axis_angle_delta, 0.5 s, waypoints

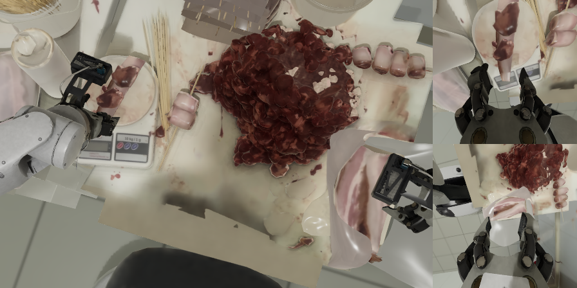R 370 -262 255, 9 49 -87, 98 -18 0, 61. L 378 292 86, 38 -3 -93, -9 -100 0, 61. Camera 204 -4 1222, 16 5 -99, 29 -96 0

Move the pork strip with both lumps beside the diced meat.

right position: 0.0 0.0 0.0; gripper: 6.2
left position: 0.1 0.0 -0.7; rotation: -0.06 -0.20 -0.98 0.7; gripper: 5.4
